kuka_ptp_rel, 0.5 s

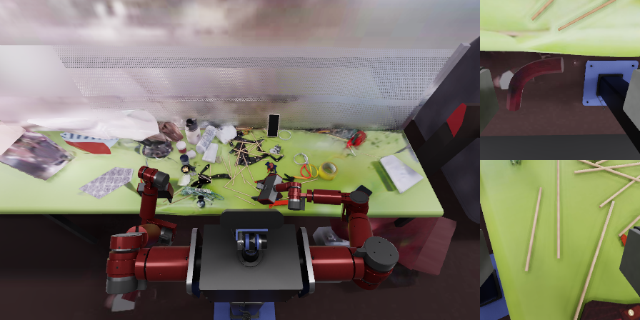R joints 165 -76 -8 91 57 -41 -161, 444 -66 106, 30 57 -77, 93 -37 8, 77. L joints -114 -90 105 -117 -10 139 -22, 381 431 139, 3 -2 -100, 0 -100 2, 78. Camera -191 32 1314, 57 0 -82, 0 -100 0

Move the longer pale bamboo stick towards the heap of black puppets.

END
